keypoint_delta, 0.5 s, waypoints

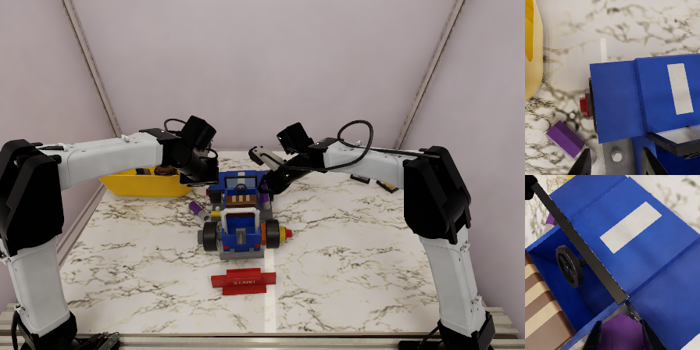R 8 534 573, -61 74 28, 55 14 83, 26. L -152 513 576, 17 84 52, 98 -17 -5, 39. Camera 647, 1 65 76, 100 -1 0

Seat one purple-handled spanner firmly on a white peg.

R523517483484471523450459485 L499501500505498500497501501
